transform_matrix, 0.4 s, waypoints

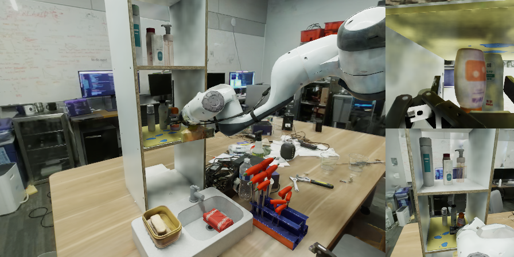R 834 -19 367, 89 -18 -41, 19 98 -2, 76. Camera 73 432 596, 79 -55 -28, -57 -82 0
matrix: -0.405 0.189 0.895 0.834 0.064 0.982 -0.179 -0.019 -0.912 -0.015 -0.410 0.367; gripper: 0.076

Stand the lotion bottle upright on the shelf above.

matrix: -0.416 0.191 0.889 0.883 0.080 0.982 -0.173 -0.025 -0.906 -0.001 -0.424 0.359; gripper: 0.071
